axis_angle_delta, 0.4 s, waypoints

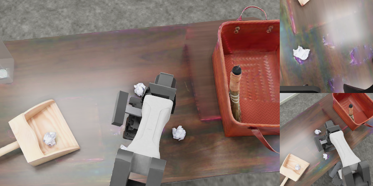R 200 -139 70, 17 31 -93, 84 -55 -3, 74. Camera -55 8 1050, 36 -16 -92, -41 -91 0

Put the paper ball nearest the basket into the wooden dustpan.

position: -4.5 -10.9 0.8; rotation: -0.36 0.13 -0.92 11.0; gripper: 7.4
